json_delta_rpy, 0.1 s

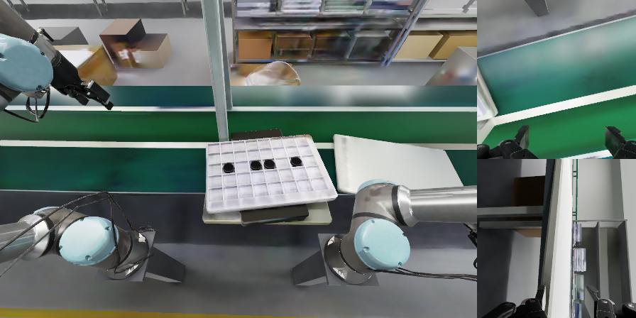R 130 -871 40, 96 22 -16, 16 4 99, 49. L 360 429 372, 26 -7 -96, 25 97 0, 87. Camera -124 -23 744, 60 2 -80, 2 -100 -1

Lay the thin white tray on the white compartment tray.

{"right": {"position": {"x": 0.0, "y": -0.1, "z": -2.9}, "rotation": {"roll": 0.4, "pitch": -1.0, "yaw": 0.0}, "grip": 0.55}, "left": {"position": {"x": -2.8, "y": -0.9, "z": -4.1}, "rotation": {"roll": -0.4, "pitch": 1.4, "yaw": -1.5}}}
